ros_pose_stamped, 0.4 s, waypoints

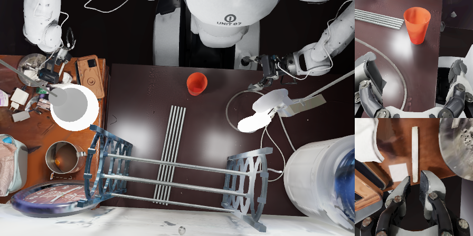R 176 -600 15, 9 -3 -100, -28 -96 0, 14. L 220 101 98, 17 -92 -36, -98 -18 0, 102. Camera 584 -132 1333, -15 -1 -99, -5 100 0
right_pose: {position: {x: 0.1757, y: -0.6003, z: 0.0153}, orientation: {x: 0.989, y: -0.142, z: 0.048, w: 0.009}}
right_gripper: {position: 0.0135}
left_pose: {position: {x: 0.2199, y: 0.1013, z: 0.0977}, orientation: {x: 0.634, y: -0.527, z: 0.434, w: 0.364}}
left_gripper: {position: 0.1024}

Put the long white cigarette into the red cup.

right_pose: {position: {x: 0.1762, y: -0.6006, z: 0.0123}, orientation: {x: 0.989, y: -0.141, z: 0.048, w: 0.008}}
right_gripper: {position: 0.0133}
left_pose: {position: {x: 0.2200, y: 0.1014, z: 0.0976}, orientation: {x: 0.634, y: -0.527, z: 0.433, w: 0.364}}
left_gripper: {position: 0.1029}
